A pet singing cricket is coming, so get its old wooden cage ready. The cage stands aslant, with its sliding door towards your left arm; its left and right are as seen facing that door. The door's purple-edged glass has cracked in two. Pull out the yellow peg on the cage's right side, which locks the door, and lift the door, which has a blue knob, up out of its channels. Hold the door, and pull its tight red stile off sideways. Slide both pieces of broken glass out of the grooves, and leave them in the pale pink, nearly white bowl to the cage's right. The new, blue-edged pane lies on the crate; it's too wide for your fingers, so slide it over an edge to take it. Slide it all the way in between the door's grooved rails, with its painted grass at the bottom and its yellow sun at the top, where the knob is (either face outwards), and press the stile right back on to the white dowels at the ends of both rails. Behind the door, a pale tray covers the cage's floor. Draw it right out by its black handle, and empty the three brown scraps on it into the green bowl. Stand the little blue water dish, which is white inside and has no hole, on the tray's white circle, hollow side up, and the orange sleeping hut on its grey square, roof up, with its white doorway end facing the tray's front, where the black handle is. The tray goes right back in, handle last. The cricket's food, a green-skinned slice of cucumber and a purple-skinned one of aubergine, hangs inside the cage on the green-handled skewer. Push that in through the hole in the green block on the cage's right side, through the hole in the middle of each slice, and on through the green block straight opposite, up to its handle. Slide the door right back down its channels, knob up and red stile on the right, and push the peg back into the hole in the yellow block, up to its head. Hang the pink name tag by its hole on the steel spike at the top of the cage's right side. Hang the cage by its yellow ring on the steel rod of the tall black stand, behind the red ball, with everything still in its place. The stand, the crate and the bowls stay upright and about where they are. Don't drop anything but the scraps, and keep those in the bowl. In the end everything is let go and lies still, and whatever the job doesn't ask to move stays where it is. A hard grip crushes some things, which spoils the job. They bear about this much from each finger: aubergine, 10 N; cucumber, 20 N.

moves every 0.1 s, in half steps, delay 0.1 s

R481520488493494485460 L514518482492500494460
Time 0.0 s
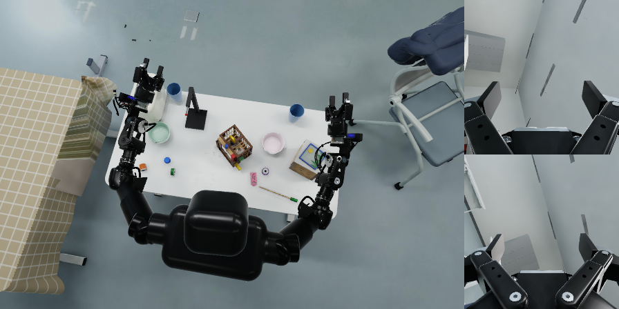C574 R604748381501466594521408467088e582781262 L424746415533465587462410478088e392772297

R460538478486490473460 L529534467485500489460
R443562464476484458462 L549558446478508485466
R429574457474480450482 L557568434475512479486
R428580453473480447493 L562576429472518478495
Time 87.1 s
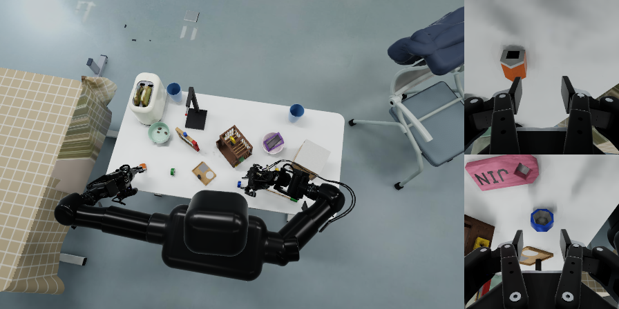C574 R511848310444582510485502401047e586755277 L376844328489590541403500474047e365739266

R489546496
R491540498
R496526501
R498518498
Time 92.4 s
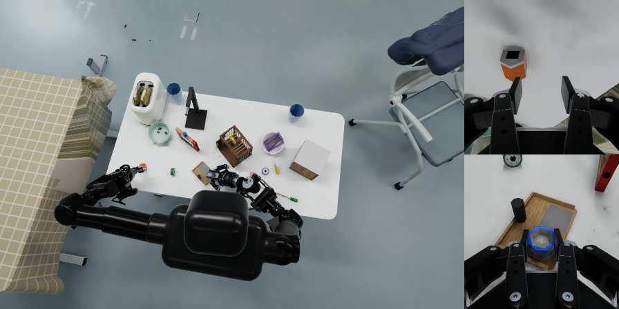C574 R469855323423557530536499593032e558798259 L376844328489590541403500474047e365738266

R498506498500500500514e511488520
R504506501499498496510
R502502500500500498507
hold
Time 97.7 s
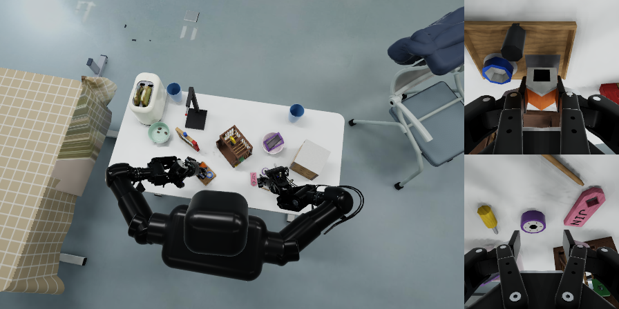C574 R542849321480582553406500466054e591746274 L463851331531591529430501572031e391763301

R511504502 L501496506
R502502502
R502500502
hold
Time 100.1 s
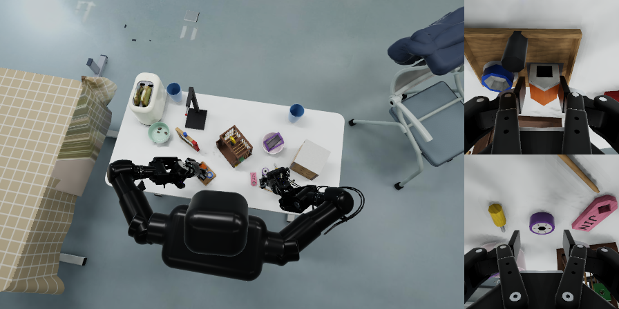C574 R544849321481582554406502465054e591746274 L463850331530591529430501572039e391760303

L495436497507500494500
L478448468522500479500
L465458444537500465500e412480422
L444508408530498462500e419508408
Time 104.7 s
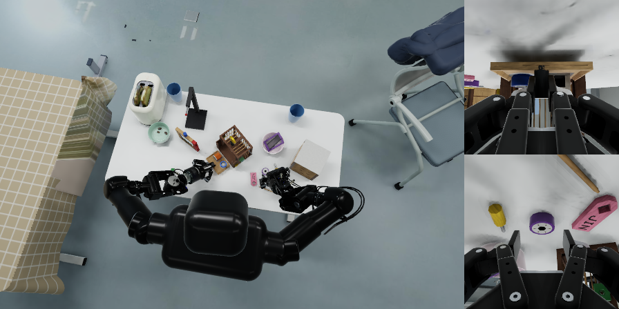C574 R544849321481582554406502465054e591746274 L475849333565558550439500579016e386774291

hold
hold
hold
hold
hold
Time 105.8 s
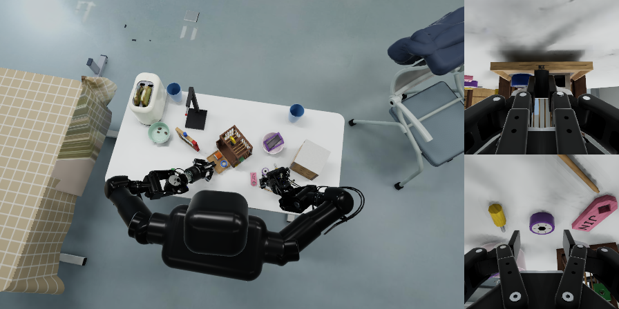C574 R544849321481582554406502465054e591746274 L477849335564558550439499579016e388775291

L518496516
L518498516
L512498509
L505496505
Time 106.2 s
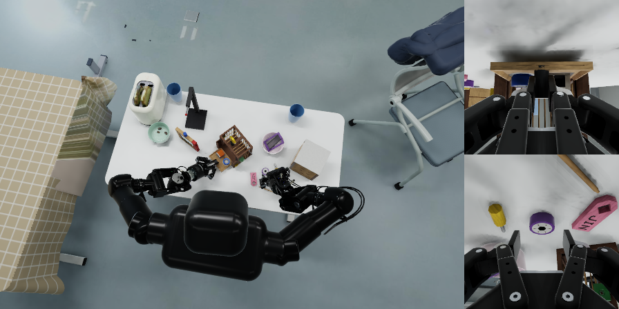C574 R544849321481582554406502465054e591746274 L480849337564558550439499579016e390776293

hold
hold
L518498516
L535500529
L549496536
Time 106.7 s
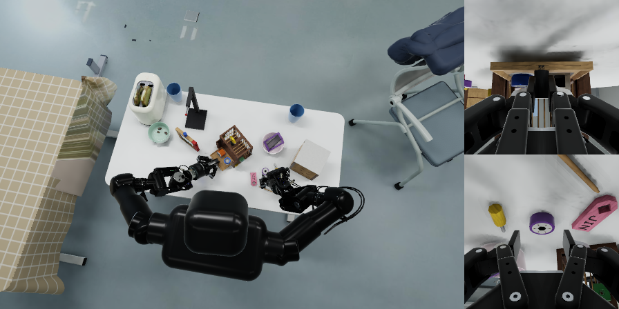C574 R544849321481582554406502465054e591746274 L484849341564558550439499579016e394777295

L549496536
L549496536
L547498536
L542500531
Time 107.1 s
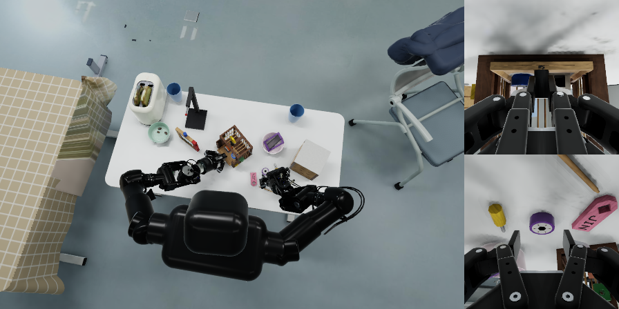C574 R544849321481582554406502465054e591746274 L492849347564558550439499579016e401779298

L537500528
L527500519
L517498512
L508500506500500498520
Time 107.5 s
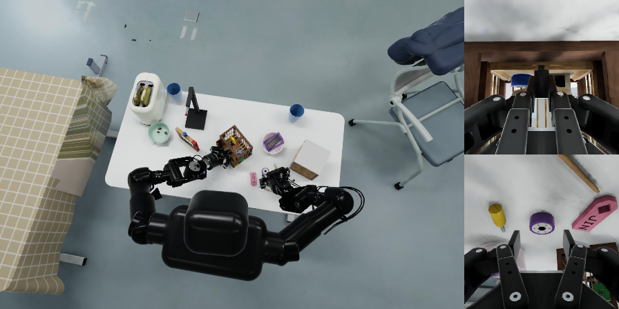C574 R544849321481582554406502465054e591746274 L498849351564558550439499579018e407780300

L503498503500500498520
L500500500500498500515
hold
hold
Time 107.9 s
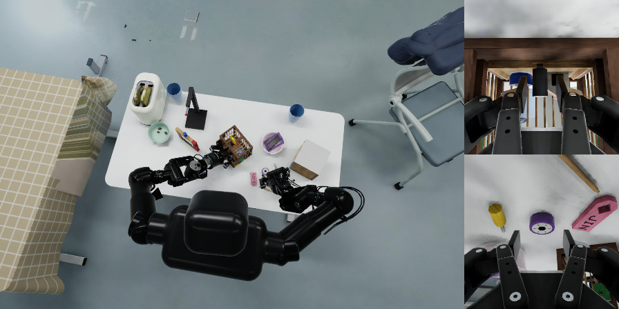C574 R544849321481582554406502465054e591747274 L498849351564557551438499579035e407780300

hold
hold
R495518513
R489536525
R486538522
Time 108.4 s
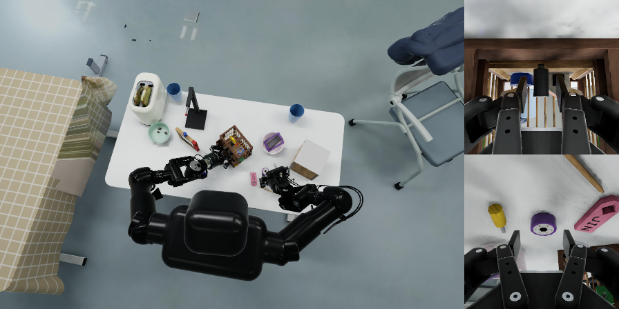C574 R543853325481582554406502465054e589749276 L498849351564557551438499579035e407780300

R488532517
R492522512
R494514508
R497506503498500500495
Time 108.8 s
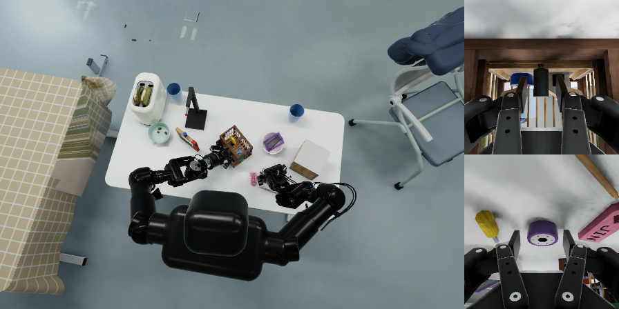C574 R542857327481582554407502465054e587753278 L498849351564557551438499579035e407780300

R498502498498500500495
R498500500500500500495
R498500500500502500495
R498500500500502500495
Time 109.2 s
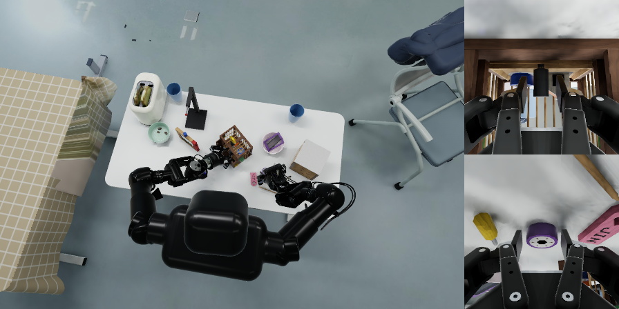C574 R542858327482583553406502465046e586753278 L498849351564557551438499579035e407780300

R496500499500500502495
R498500498500500502495
R500500498500500500495
R500500500500500500495
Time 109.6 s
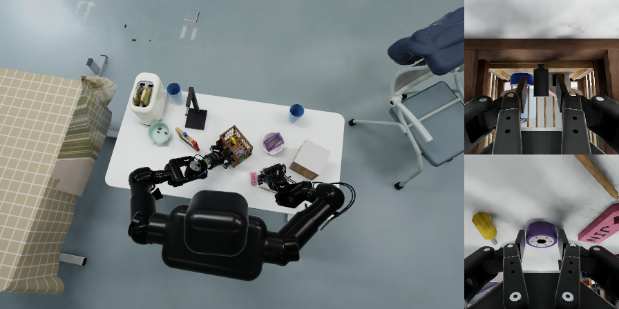C574 R541857327481582554406502465041e586753278 L498849351564557551438499579035e407780300

R500500500500500500495
R500500500500500500495
hold
hold
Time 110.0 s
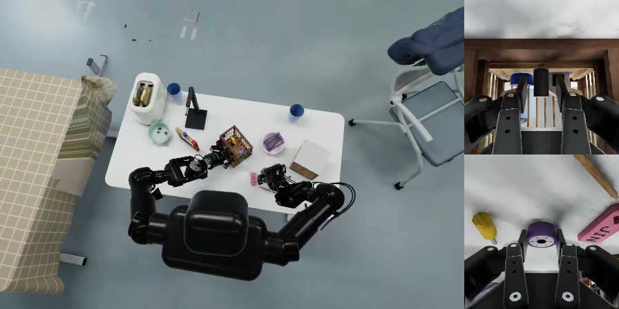C574 R541857327481582554406502465036e587752278 L498849351564557551438499579035e406780300

hold
R498474498 L480494486
R498448498498502502500 L463490472
R474444494488522519500 L445490467
R453454482478540532500 L441488464
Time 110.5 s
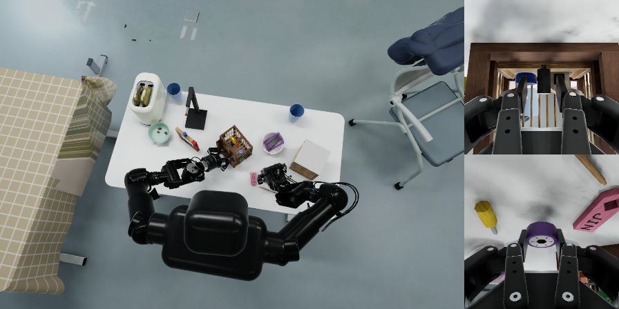C574 R539850325480584551404494472036e588749277 L493848346565557550439500579035e401779298

R433464476472548541500 L431490467500490500500
R429472477469552546500 L423492468500482500500
R430480481468554546500 L408496464500472500500
R430484483468554546500 L395498460500464500500
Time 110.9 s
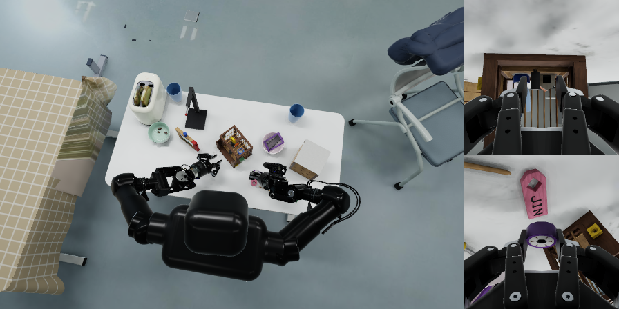C574 R524844320469586540411459521036e590752275 L475845338556556561427500568035e388776289

R429488487468554546500 L388500458498462500500
R428492490468556548500 L390498457498462500500e444502418
R431496495468556548500 L390498457498462502500e450504409
R433500495468554546500 L387504454498460500500
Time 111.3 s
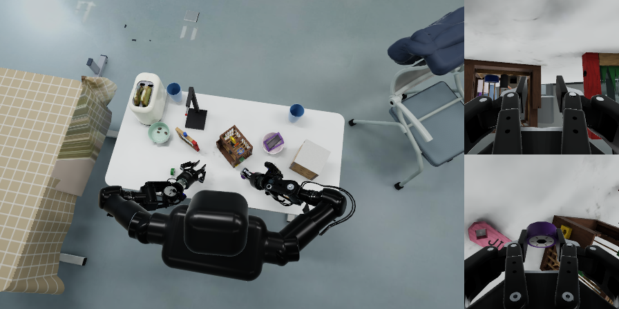C574 R509842318454582535448443563036e588761272 L454843331538556574411500546035e378777272

R434500499468556546500 L387502456498462500500
R432502499466556547500 L382506451494460501500
R433506503466556547500 L389504454496462501500e489490371
R433510505466556547500 L395504454498462500500
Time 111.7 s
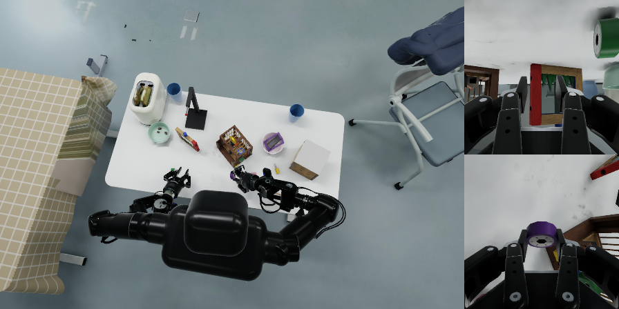C574 R496842319443573537493451587036e585773268 L435843325520556580403500524035e374776253

R434514507466556547500 L422504462498472500500
R435516511466556549500 L445502474498482500500
R436522515466554547500 L473500490500490500500
R438528518466554547500 L489500498e512504464
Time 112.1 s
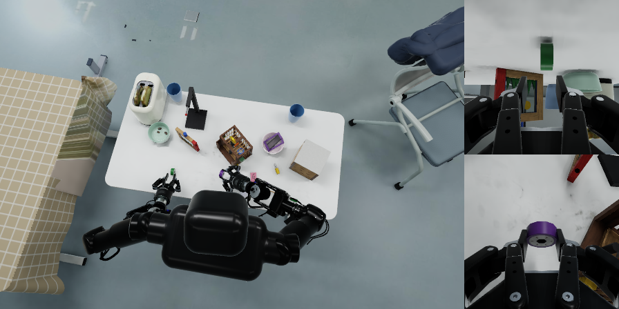C574 R482845322436561546547484587036e574790259 L423843319508557582400501509035e374775239

R454530515475540534500 Le516508463
R469534509484526520500 L496500499
R485536507492514510500
R494538501497504505500 Le514506472
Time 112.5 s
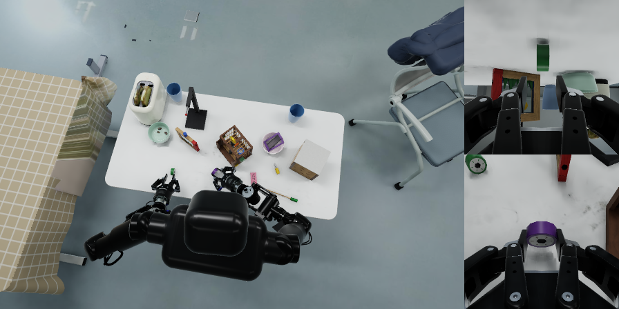C574 R476852325436556552562499578036e565797254 L423843319508557582400500509035e377776234

R500532498 L497498503e520508463
R499520496 L495502497
R497510497498500500516
R497504497500500500516 Le523508466
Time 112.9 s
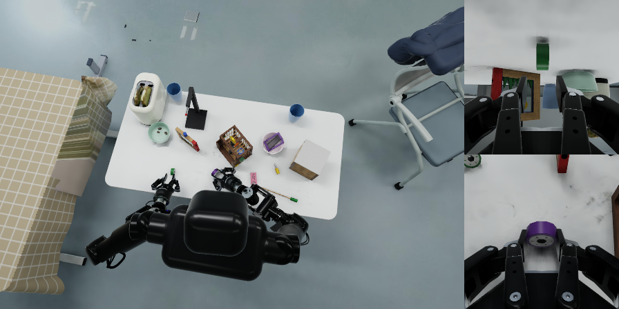C574 R476855325436557552563500578041e563798254 L423843319507557582400501509035e378777231

R497502497500500500511e505494511 Le523508466
Re505494511 L495502497
hold
hold
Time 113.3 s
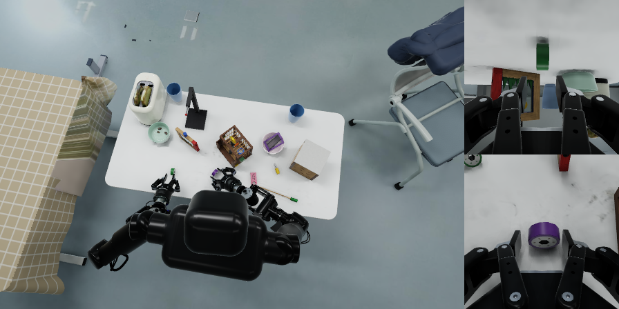C574 R476855324436556552563500578052e564798255 L423843319507557582400501508035e380777229

hold
hold
hold
hold
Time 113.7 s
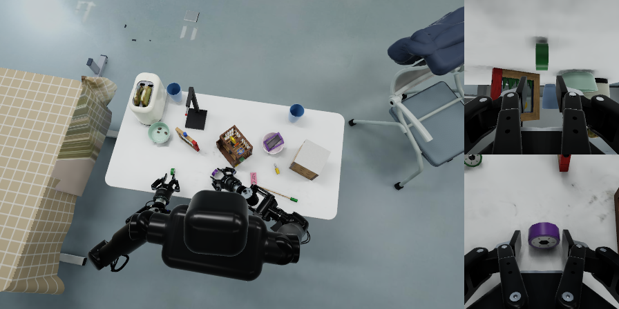C574 R476856324436557552563500578052e564798255 L423843319507557582400500509035e380777228

hold
hold
R518486488
R535472476
R545468465500496500500
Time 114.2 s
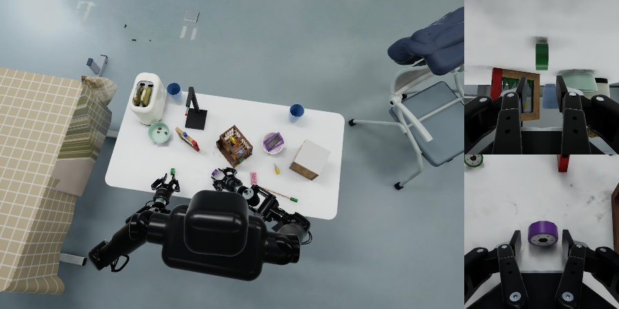C574 R480852321435556551562500578052e570795253 L423843319507557582400500509035e381777228

R549470464502492500500
R570480457503478497495
R587488451505464497495
R604494454505462493495
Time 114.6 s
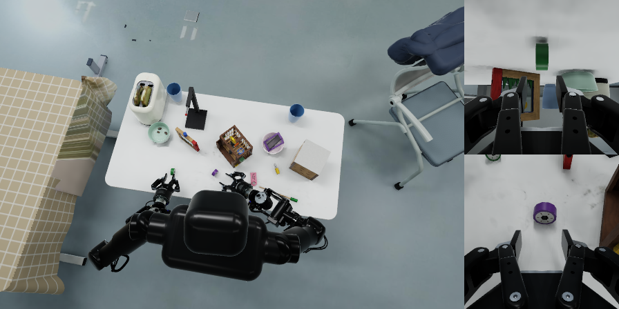C574 R492848313428556542549498587048e581787249 L423843319507557582400500509035e381777228

R606496451502464491495
R608498453498470490495
R608500453496476491495
R608498453494482491495
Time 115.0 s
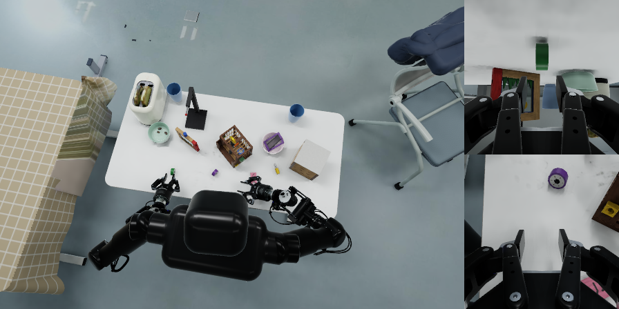C574 R513847302423559524527496596042e594773246 L423843319507557582400500509035e381777228

R608498451491488490495
R606496451491494490495
R605496449491498490495
R607498447491504490500
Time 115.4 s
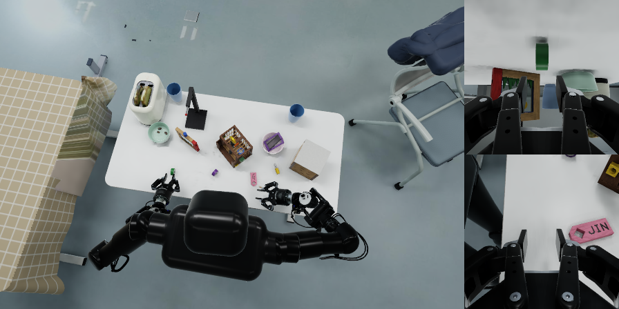C574 R537845291426566516522501598035e600759240 L423843319507557582400500509035e381777228

R607498449494510491500e517434474
R603498448496514491500e513436475
R600498453498516490500
R574498463501516494500
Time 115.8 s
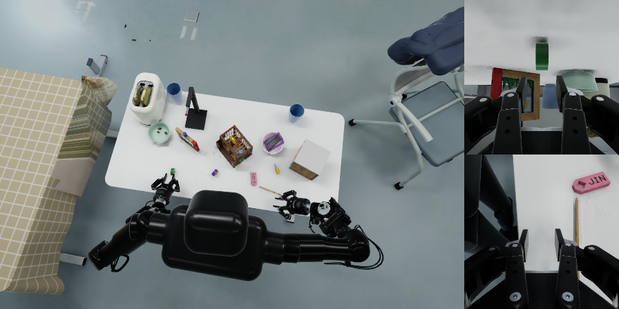C574 R557844282432570522531500595034e603749235 L423843319507557582400500509035e381777228

R553502470499512496500
R523500483
R508502492
R499502496
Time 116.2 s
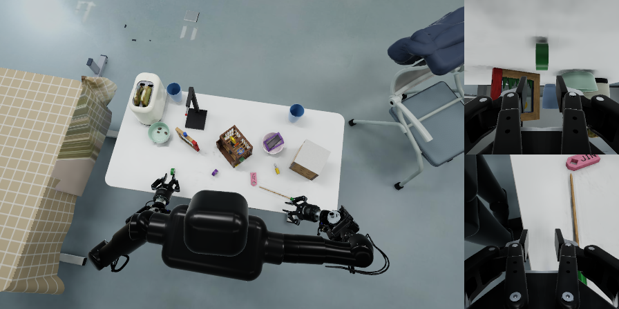C574 R562844280434571525535500594034e603746232 L423843319507557582400500509035e381777228

R499502496
R499500496
R497500497
hold
hold
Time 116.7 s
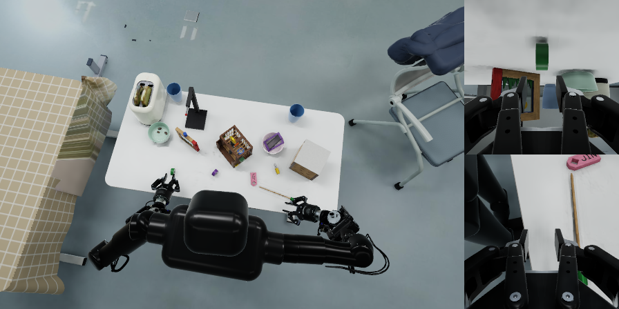C574 R562844279433570525535500594034e603746232 L423843319507557582400500509035e381779228

L500520508
L502540518500498500500
L503540522e534538498
L505532521e536534494
L497522513
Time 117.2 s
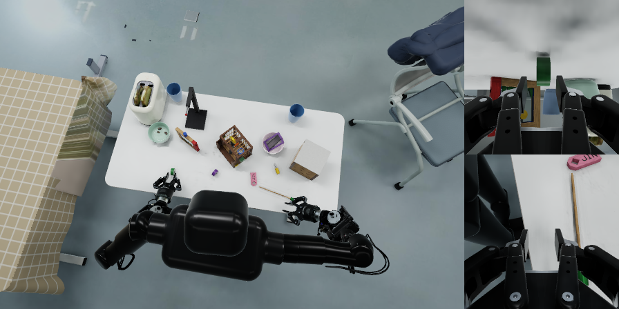C574 R562844279433570524535501594034e603746232 L423851323507557582400500508035e385783228

L498514509
L499504506500498500495
L501500504500500500495e516508490
L500500502500500500493e517506486
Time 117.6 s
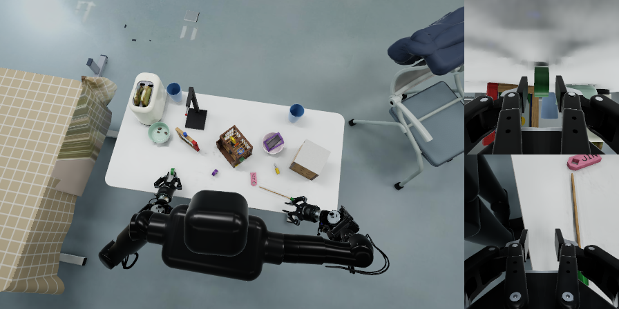C574 R562844279433570524535501594034e603746232 L423852324507557582400500508030e388785228

L498502498500498500493
L500500500500500500493
L500500500500500500493
L498500500500500500493
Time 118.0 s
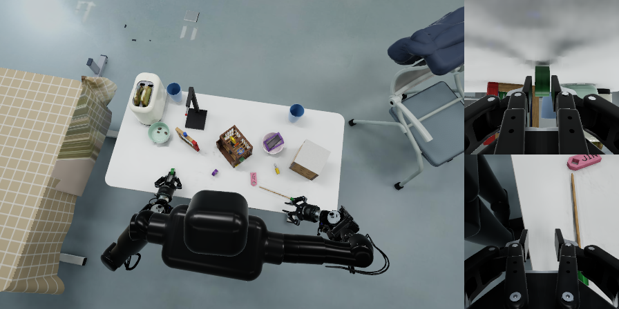C574 R562844279433570524535501594034e603746232 L423852324506557582400500508021e389786227

L500500500500500500493
L500500500500500500493
L500500500500500500495
L500500500500500500495
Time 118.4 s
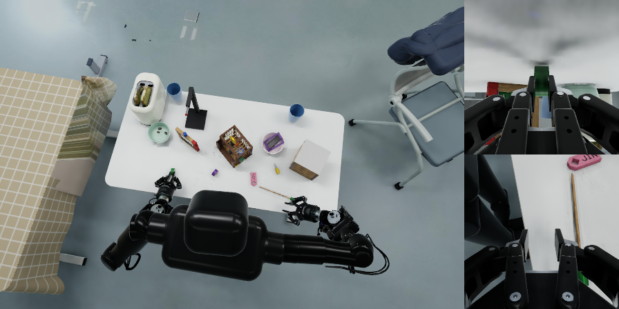C574 R562844279433570524535501594034e603746233 L423852324506557582400500508016e389786227

R515508519
R527514539 L500500500500500500507
R538518559
R541520564
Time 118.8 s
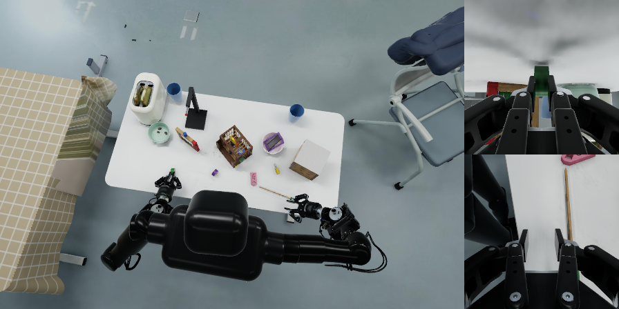C574 R566847285433571523535502594034e603750237 L423852324506557582400500508016e389786226

R539528544
R539538520
R533540501
R528534496
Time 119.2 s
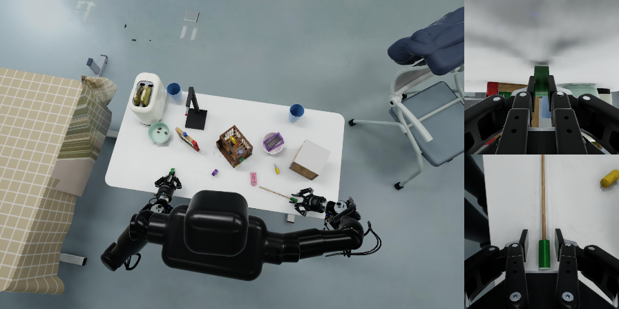C574 R574854290433570525536501593034e601756248 L423852324506557582400500508016e389786226

R517522494
R512514497
R505506503502500500485
R502502502502498500485
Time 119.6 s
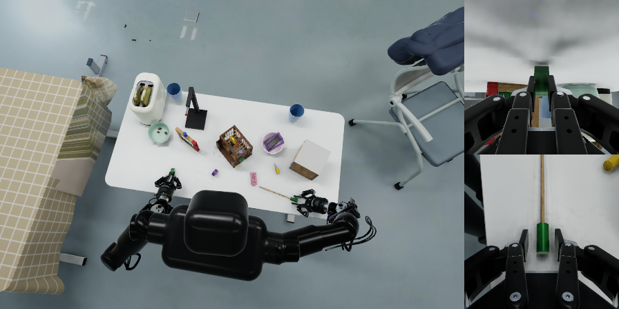C574 R575857289433570525535501594029e599758252 L423852324506557582400500508016e389786226

R502498502502500500478
R502500502500500498486
R502500502500500498493
R502500502500500500493
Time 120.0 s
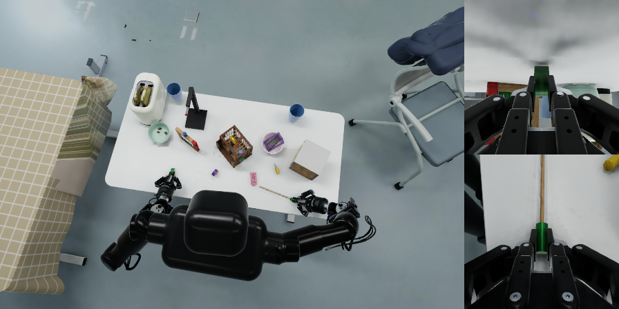C574 R576857289433570525535500594014e599758252 L423852324506557582400500508016e389786226

R502500502500500500493
hold
hold
hold
